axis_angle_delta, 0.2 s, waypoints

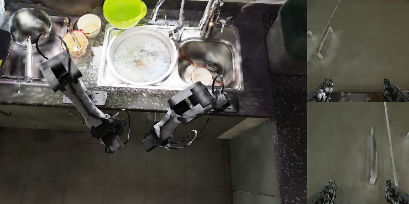R -81 -80 -97, 49 -7 -87, -1 100 -9, 56. L -107 144 -16, 38 -15 -91, 25 97 -6, 56. Camera -349 -32 981, 33 2 -94, 6 -100 0

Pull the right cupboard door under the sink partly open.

right position: 1.7 2.2 -3.2; rotation: 0.96 -0.24 -0.10 4.7; gripper: 5.6
left position: 0.7 0.8 -0.4; rotation: 0.82 -0.56 -0.13 3.7; gripper: 5.7
